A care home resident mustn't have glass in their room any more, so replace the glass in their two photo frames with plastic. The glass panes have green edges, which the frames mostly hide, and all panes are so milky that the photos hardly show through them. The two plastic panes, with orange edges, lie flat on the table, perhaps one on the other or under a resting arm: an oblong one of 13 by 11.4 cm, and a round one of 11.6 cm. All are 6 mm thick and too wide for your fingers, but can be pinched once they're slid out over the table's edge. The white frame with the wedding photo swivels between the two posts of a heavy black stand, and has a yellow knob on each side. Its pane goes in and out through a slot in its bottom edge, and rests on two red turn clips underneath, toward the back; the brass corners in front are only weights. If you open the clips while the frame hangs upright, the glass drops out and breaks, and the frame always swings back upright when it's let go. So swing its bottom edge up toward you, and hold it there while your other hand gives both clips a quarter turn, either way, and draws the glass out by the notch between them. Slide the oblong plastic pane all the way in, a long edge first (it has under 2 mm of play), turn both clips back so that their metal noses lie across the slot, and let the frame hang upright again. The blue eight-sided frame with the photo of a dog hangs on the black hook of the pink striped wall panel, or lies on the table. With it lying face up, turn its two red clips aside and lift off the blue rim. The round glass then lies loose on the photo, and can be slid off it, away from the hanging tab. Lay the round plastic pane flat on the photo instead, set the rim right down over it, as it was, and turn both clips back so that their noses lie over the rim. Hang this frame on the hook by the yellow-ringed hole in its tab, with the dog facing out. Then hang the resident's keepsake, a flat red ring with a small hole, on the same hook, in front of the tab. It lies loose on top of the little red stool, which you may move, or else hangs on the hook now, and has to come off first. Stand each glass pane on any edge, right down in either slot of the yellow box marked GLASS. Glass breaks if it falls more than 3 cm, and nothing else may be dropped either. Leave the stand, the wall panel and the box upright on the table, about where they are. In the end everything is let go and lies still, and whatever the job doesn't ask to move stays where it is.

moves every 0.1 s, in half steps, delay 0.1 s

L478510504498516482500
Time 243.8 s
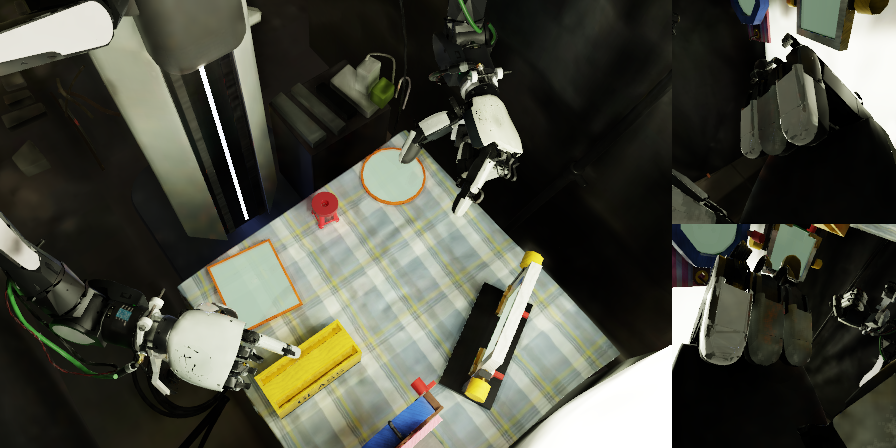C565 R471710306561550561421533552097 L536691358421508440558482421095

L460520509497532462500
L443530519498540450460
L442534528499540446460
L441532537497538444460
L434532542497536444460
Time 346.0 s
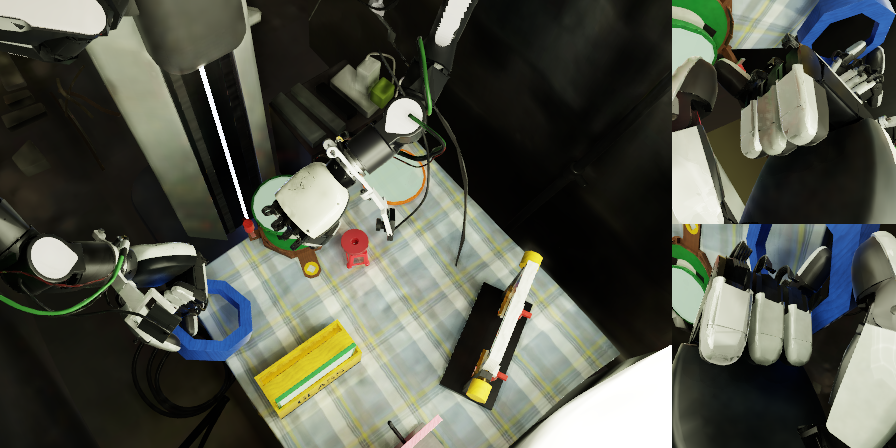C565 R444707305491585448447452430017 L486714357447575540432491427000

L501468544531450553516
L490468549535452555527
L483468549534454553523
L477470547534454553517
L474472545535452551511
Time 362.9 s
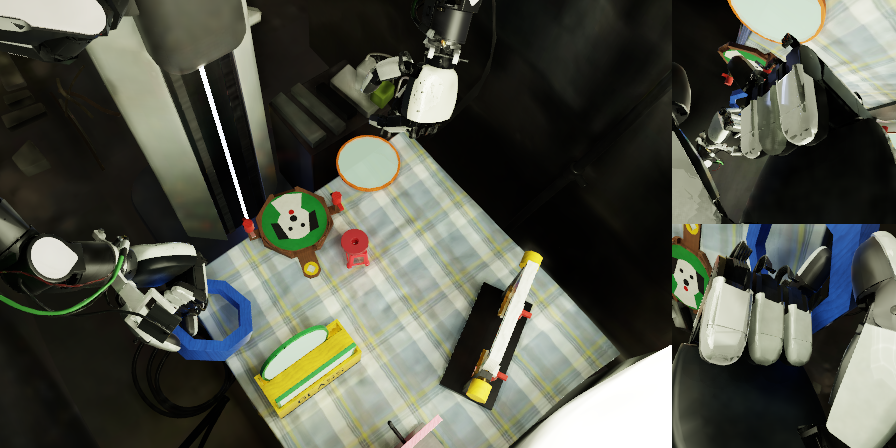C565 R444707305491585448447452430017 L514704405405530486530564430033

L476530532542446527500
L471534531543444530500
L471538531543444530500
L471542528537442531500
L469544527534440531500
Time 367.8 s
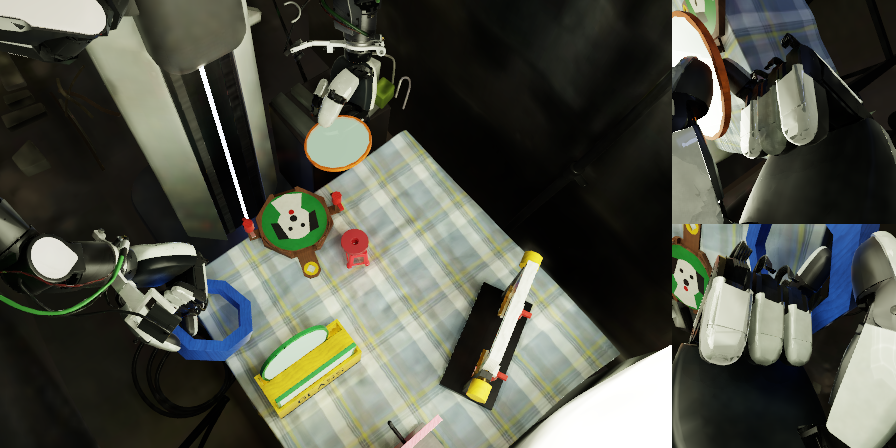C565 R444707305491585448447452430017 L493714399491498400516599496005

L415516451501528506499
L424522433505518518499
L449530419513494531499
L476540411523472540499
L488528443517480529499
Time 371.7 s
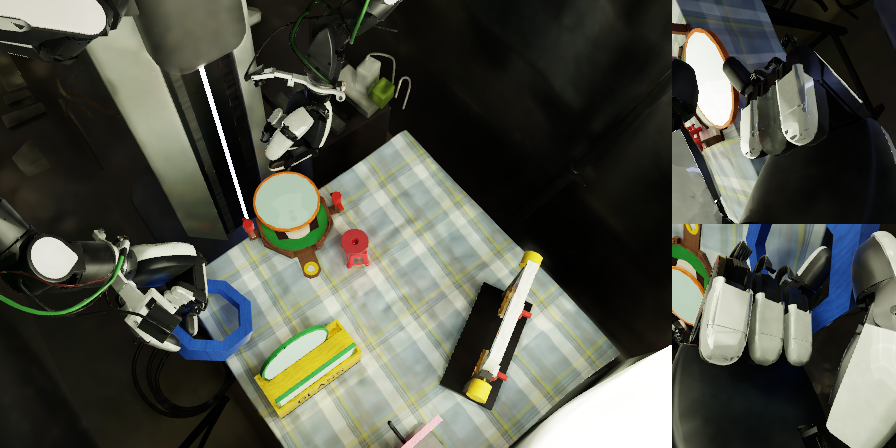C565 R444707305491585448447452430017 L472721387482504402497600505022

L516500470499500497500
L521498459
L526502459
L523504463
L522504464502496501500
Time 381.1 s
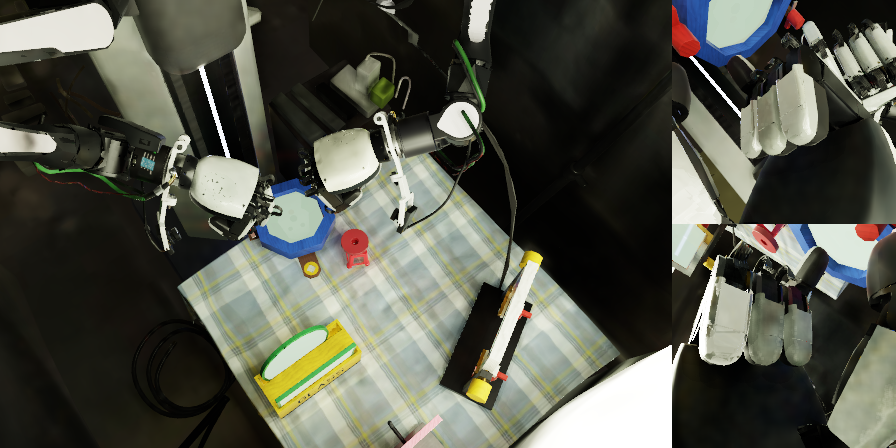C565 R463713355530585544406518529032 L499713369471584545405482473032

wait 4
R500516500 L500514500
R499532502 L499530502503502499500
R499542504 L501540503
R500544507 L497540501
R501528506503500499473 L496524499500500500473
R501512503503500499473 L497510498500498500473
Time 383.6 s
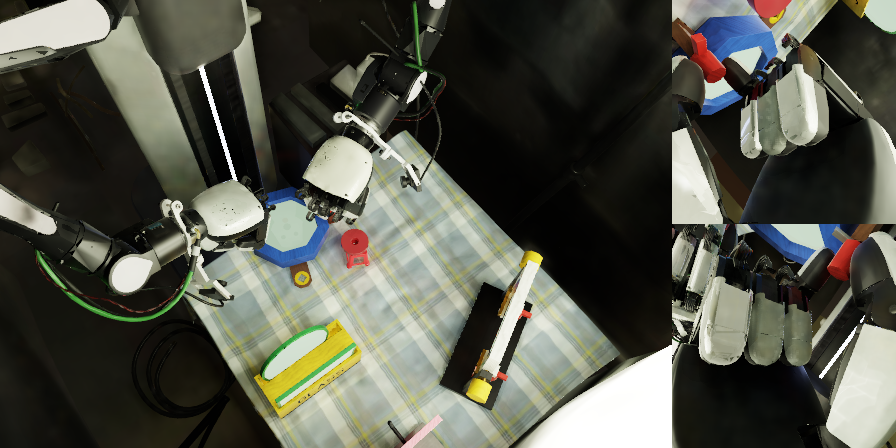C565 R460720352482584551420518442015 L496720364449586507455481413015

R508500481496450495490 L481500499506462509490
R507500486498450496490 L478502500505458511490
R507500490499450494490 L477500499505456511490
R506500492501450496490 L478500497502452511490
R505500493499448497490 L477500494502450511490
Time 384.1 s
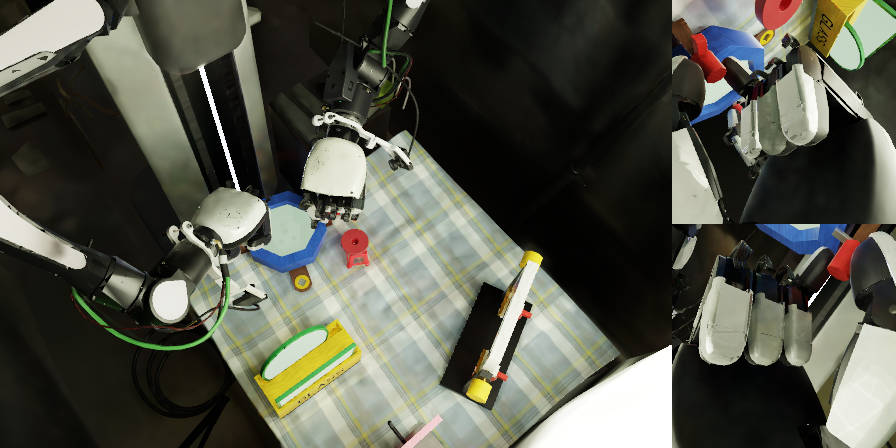C565 R459720349462585537455518412015 L495719362449585488491481402014

R499500494501466498490 L478502492502450508490
R493498495500482500490 L478504492501450506490
R493498495 L488504496502466504490
R496500495 L498504503502482501490
R501500496500500500528 L504502505502494501528
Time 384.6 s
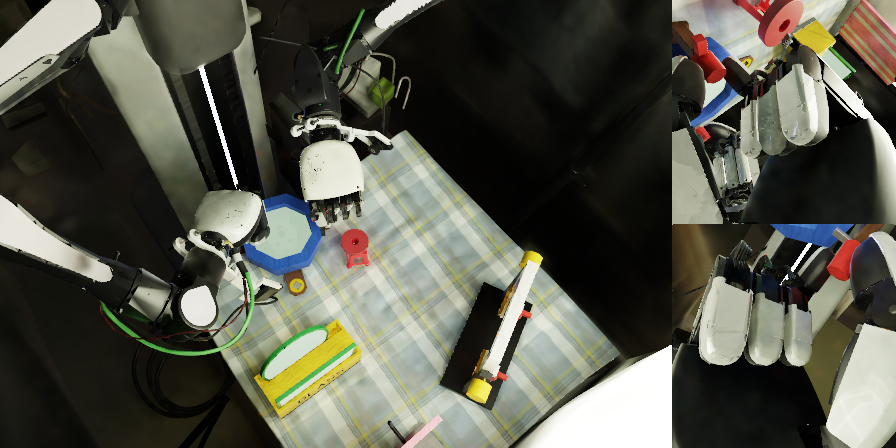C565 R458720349456585530471518406015 L494720360454584472523481405014

R501500496500502500528 L503502502500498500528
R501500496500500500521 L502502501500498500522
R501500496498500499513 L499502502500500500514
R501500496498500499509 L499500502500500500509
R501500498500502500507 L499500502500500500506
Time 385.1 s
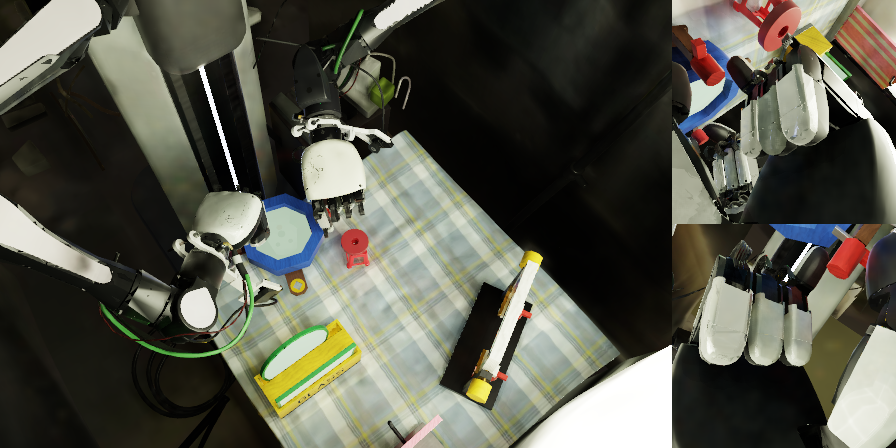C565 R458720348456585530470518406032 L495720360455585472525481405032

R501500498500502500506 L497500501502500501505
R499500497500500500505 L497500501502500501505
L497500501500500500505
hold
hold
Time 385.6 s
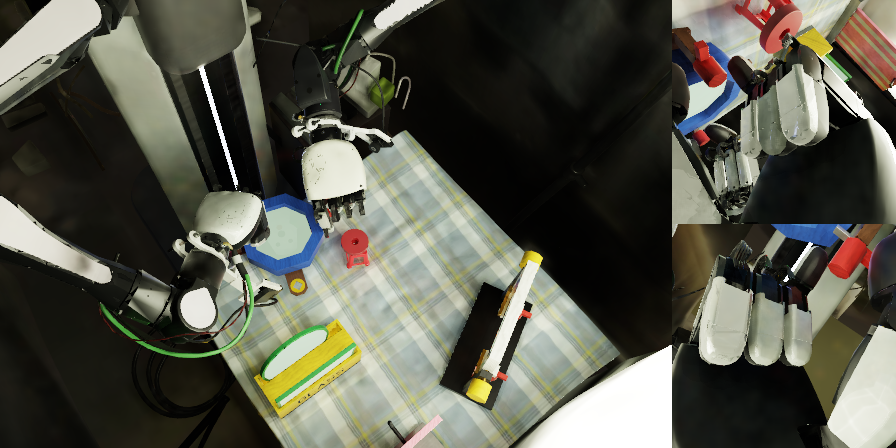C565 R458720348457585531470519406034 L495720361455585472526482405034

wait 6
R501470498498502499500 L498468499
R502438497498502496500 L498436496497502501500
R486424461493518493500 L489432488491522503500
R465426425489532495500 L489448485491540503500
R450452390480540501500 L481472478496554502496
R447474379476540503500 L478488465502560501500
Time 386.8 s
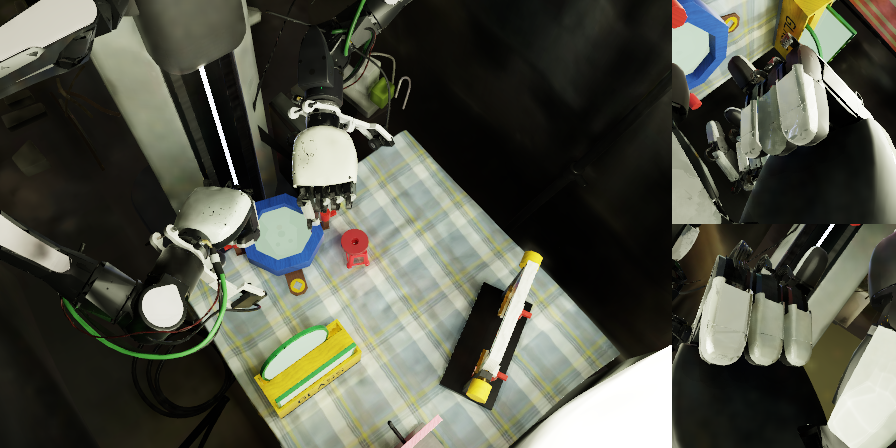C565 R455707341462587532460516410034 L489708358447582478506478403034

R450488376473540503500 L478502451511562502500
R450494376472540505500 L480512445518562502500
R449486377474542502500 L474512436527558504500
R449478380475542497500 L467514431534556504500
R466482423485528497500 L441534448553540505500
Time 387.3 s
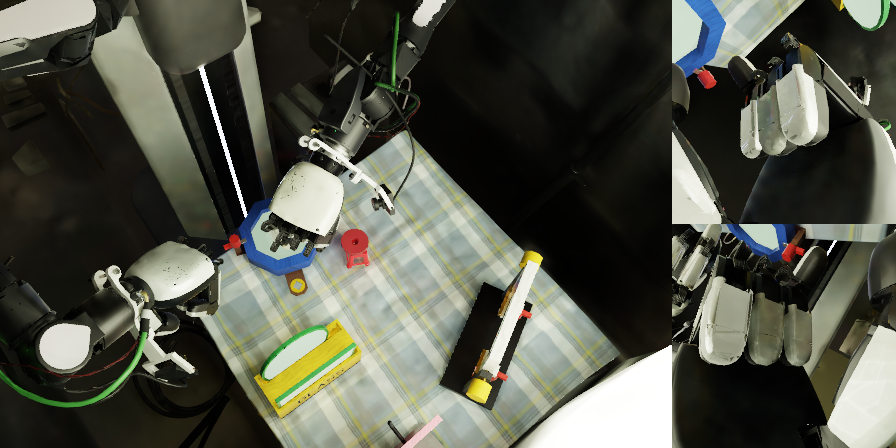C565 R443704310470592524432497427034 L480708346438575525455493411034

R482490466494514498500 L441568459556536485500
R496496495 L463556477535524485500
R500500500 L475522490513510495500
L495502497
L505500496
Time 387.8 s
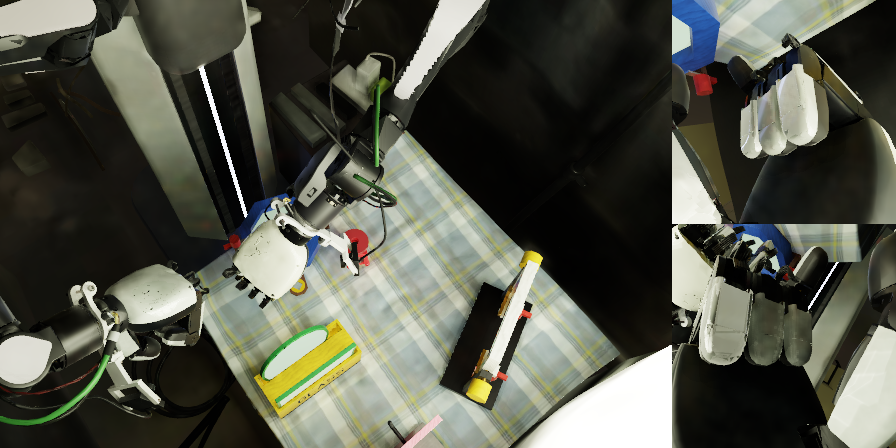C565 R441702305472593523427495432034 L472717341449569552442517421034

L505500496
L504500498
L504500498
L504498498
L504500498
L504500498
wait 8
L503512499
L504526501
L502540501
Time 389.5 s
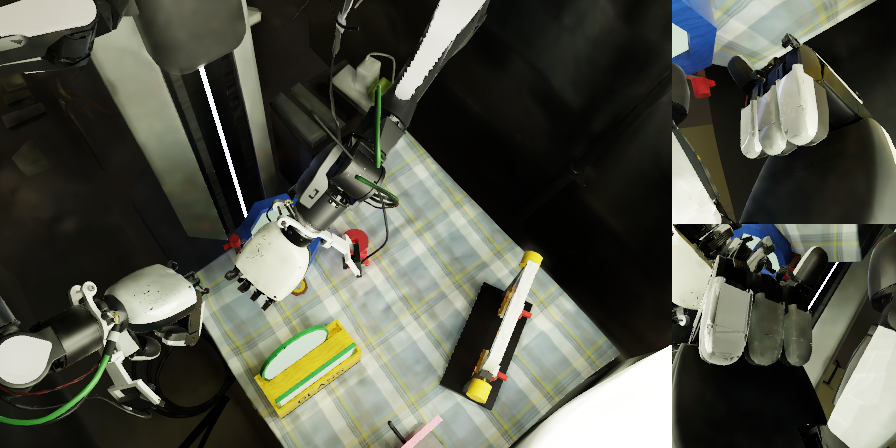C565 R441702305472593523427495432034 L473718340449570551442517420034

L498546503
L493530503503500502467
L493510500501500503467
L496502499499500502482
L494500501501500503486
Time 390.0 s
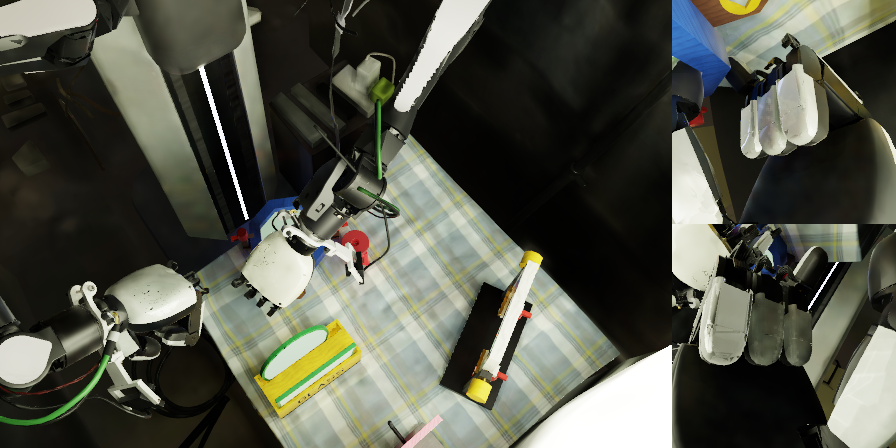C565 R441702305472593523427495432034 L474725340450570551442517420017

L494500501502500501486
L496500502502500501486
L496478499
L494456498
L497442498
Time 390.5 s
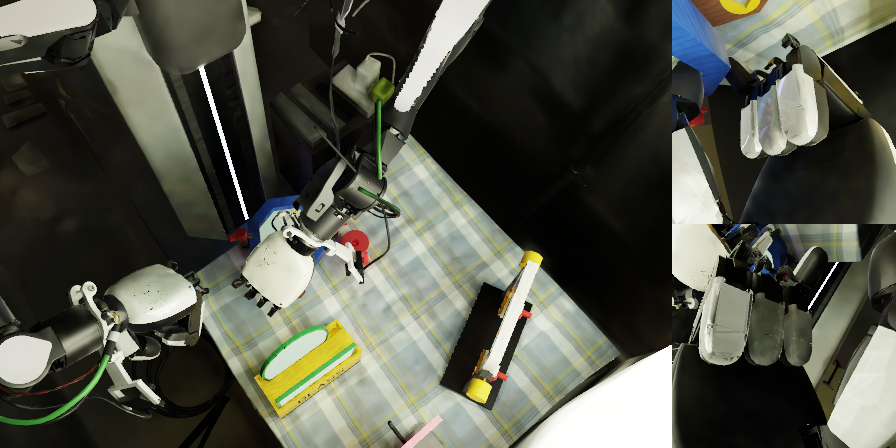C565 R441702305472593523427495432034 L474723341449569552443518420017

L497440501
L499466504
L499488504
L498498503
L498498503
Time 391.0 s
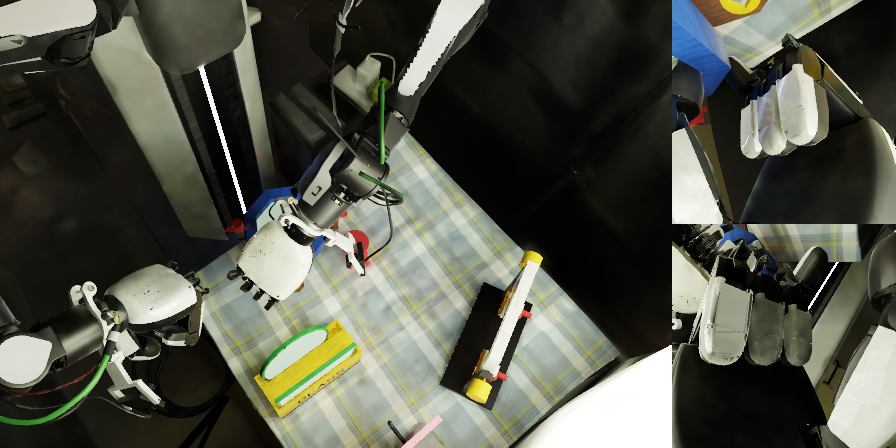C565 R441702305472593523427495432034 L474715340449569551443517420017

L496498502
L496498502
L496498502
L496498502
L496498502
L496498502
L496498502
L496498502
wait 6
R495496511502496501500 L500460490484492509490
R488492521506492502500 L500422483470484516490
R490494518506494499500 L509396470455482515490
R494496508 L518394466447486510490
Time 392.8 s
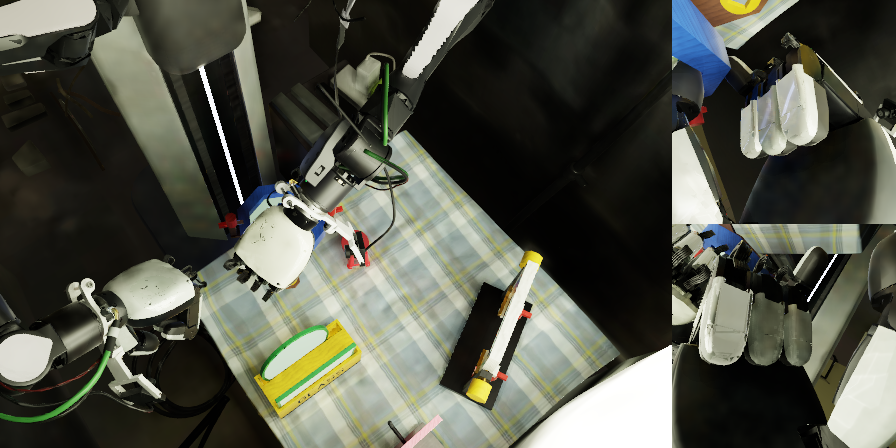C565 R440702308471593524429496430034 L473705338442571539446503416017

R496500502 L529402462442492496490
L534408458443494487490
L541420451442496475490
L545430446444496469490
L549440439446496463490
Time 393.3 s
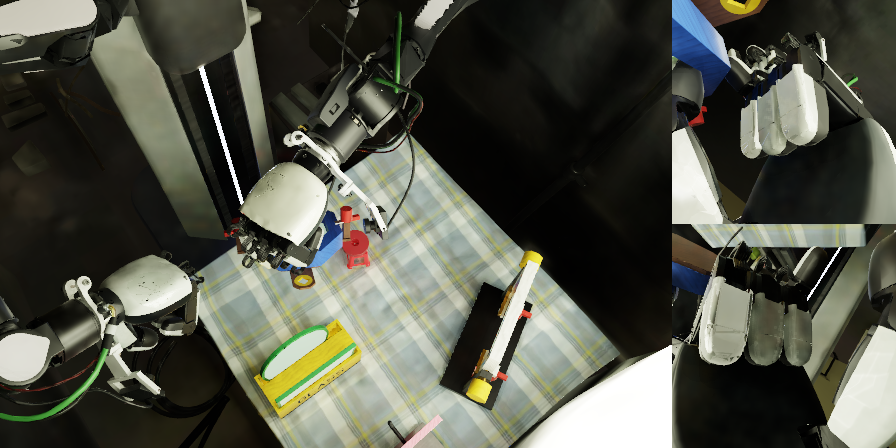C565 R440701309472592525429498429034 L480683327450586498447467422017

L551442433448496459490
L555446424452492457490
L555452417455488457490
L554466408460482460490
L546480405466478469490
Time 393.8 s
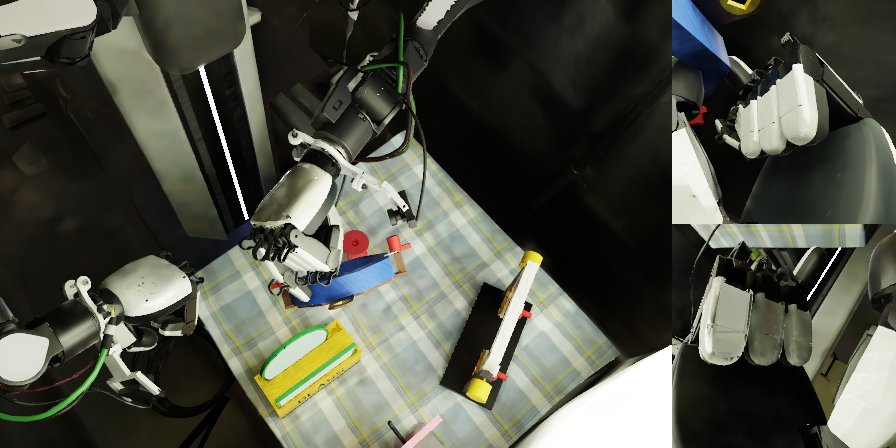C565 R440701309472593525429498429034 L494669309487588455435458437017

L537512404477474484490
L536532398478470482490
L523558407481470496490
L506578417483472510490
L488586433481478521490
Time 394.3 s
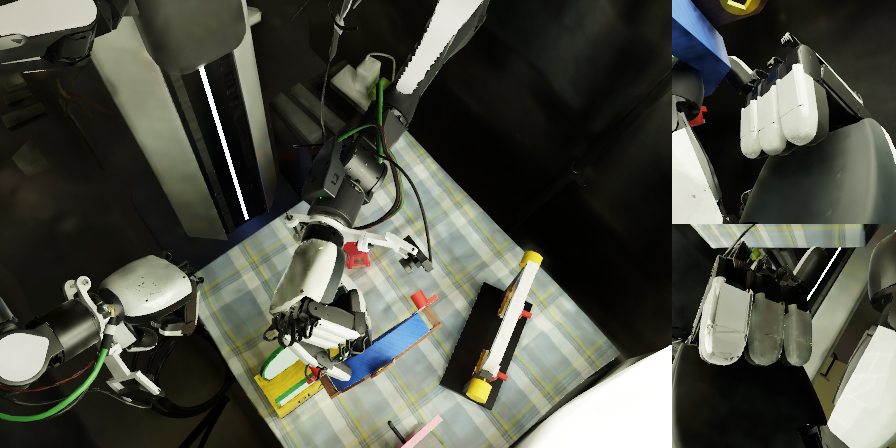C565 R440701309472593525429498429034 L504675287509578438446452431017

L474586446477484533490
L480548469483490517490
L490512486490496500490
L499488494494498498490
L505490496
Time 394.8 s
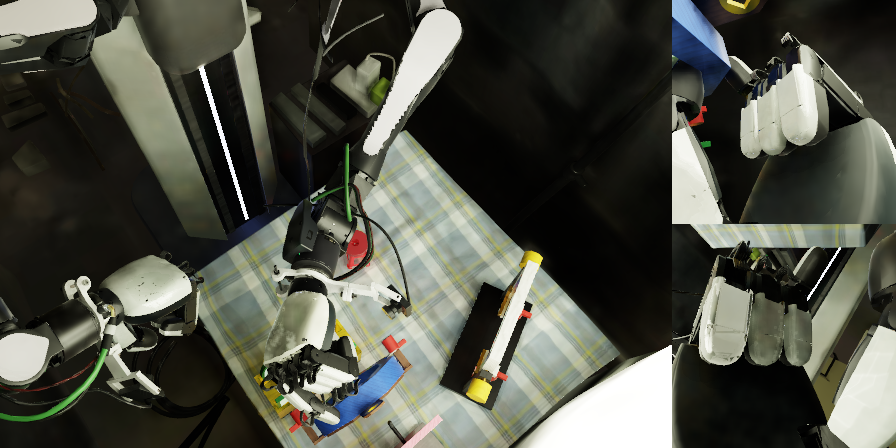C565 R440701309472593525429498429034 L500690279502573432462438432017

L507494497
L504494498
L504494498
L504494498
L504494498
L504494498
L504494498
L503496499
hold
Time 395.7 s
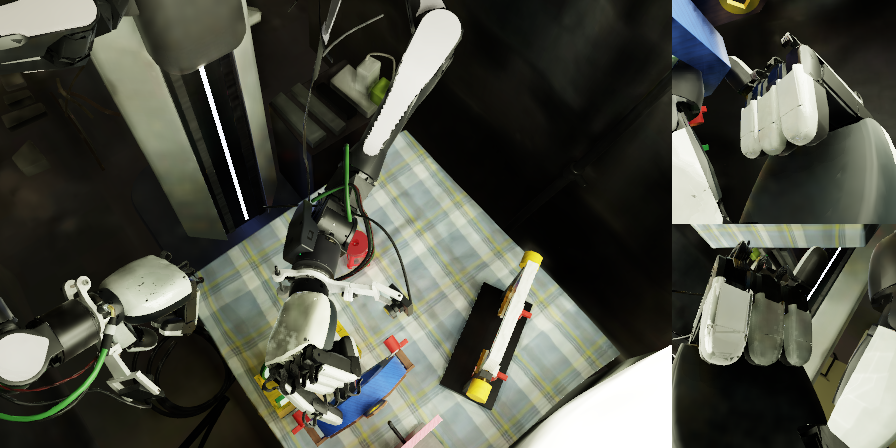C565 R440701309472593525429498429034 L501689278503573431463437432017

hold
hold
L503498495
L510496490497500501490
L514494487494498501490
L512494486494498501490
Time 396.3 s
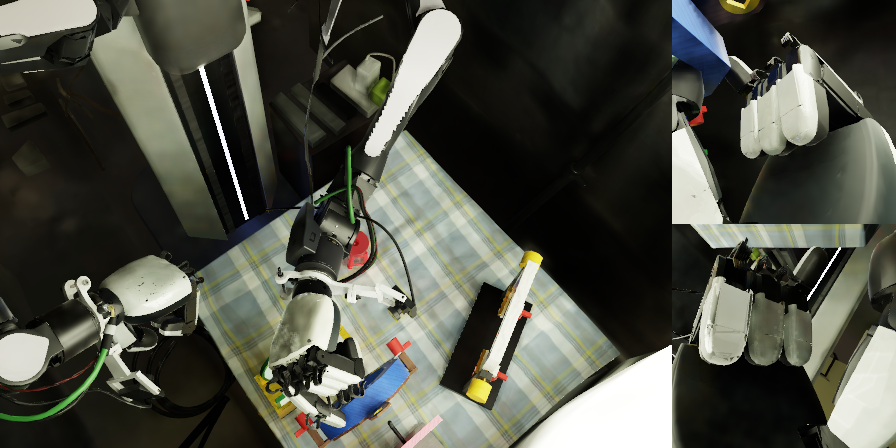C565 R440701309472593525429498429034 L502688277504571430463436433017

L505498493
hold
hold
hold
L503504492498500499490
L507508486497500498490
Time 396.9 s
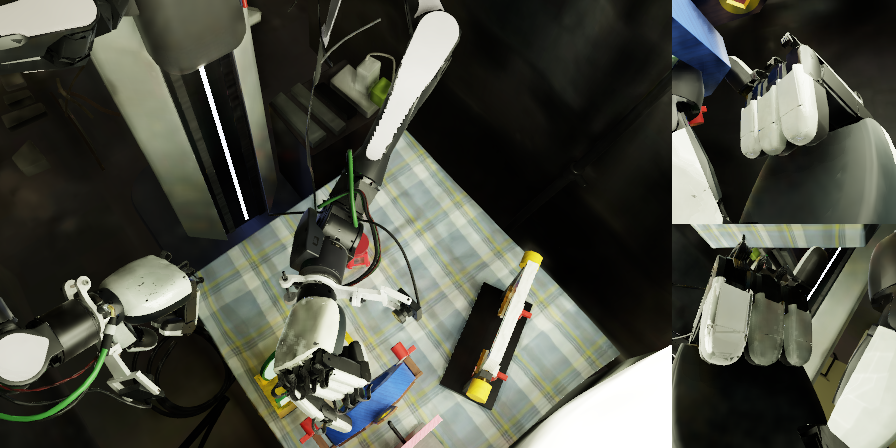C565 R440701309472593525429498429034 L503688276503570429464434434017

L510512485496498495490
L512516486495498494490
L509516487493500493490
L512514486491500492490
L512510486493500493490
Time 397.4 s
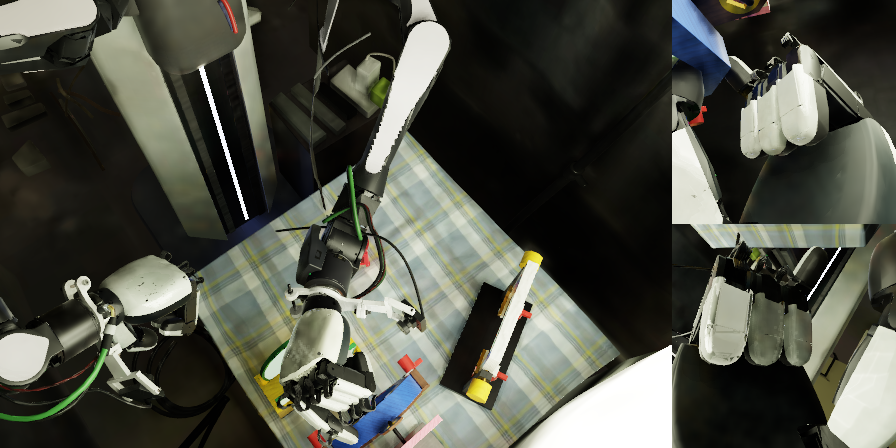C565 R440701309472593525429498429034 L505690272506566425461433437017

L513506485495498494490
L513502485493498495490
L513502485495500497490
L508508488
L506510492498500496490
